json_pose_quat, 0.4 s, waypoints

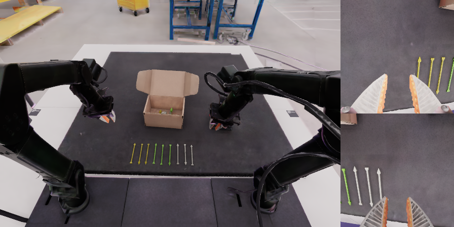R 237 -164 124, 15 25 -96, -7 -96 -26, 19. L 265 228 132, 17 -25 -95, 0 -97 25, 21. Camera -220 2 629, 72 0 -69, 0 -100 0
{"right": {"position": [0.237, -0.164, 0.124], "rotation": [0.128, -0.988, 0.047, -0.071], "gripper": 0.019}, "left": {"position": [0.265, 0.228, 0.132], "rotation": [0.126, 0.988, 0.009, 0.086], "gripper": 0.021}}

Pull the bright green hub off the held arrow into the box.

{"right": {"position": [0.239, -0.169, 0.132], "rotation": [0.150, -0.985, 0.032, -0.083], "gripper": 0.020}, "left": {"position": [0.248, 0.227, 0.132], "rotation": [0.155, 0.985, -0.001, 0.078], "gripper": 0.022}}
